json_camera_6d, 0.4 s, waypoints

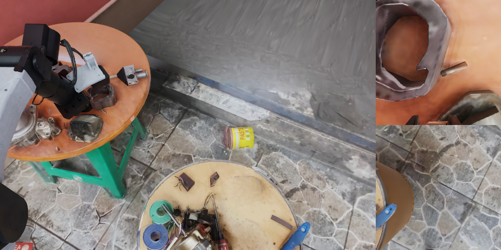R 374 78 443, 0 12 99, 100 -1 0, 98. L -254 -51 733, 20 22 95, 62 73 -30, 17. Camera 705, 0 -55 -83
{"right": {"position": [0.374, 0.078, 0.443], "rotation": [-0.008, -0.992, 0.123, 1.000, -0.008, 0.004], "gripper": 0.098}, "left": {"position": [-0.254, -0.051, 0.733], "rotation": [0.762, -0.647, -0.008, 0.616, 0.729, -0.299], "gripper": 0.017}}

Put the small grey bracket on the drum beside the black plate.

{"right": {"position": [0.374, 0.078, 0.443], "rotation": [-0.009, -0.992, 0.123, 1.000, -0.008, 0.005], "gripper": 0.098}, "left": {"position": [-0.161, -0.055, 0.668], "rotation": [0.745, -0.662, -0.076, 0.632, 0.738, -0.237], "gripper": 0.000}}
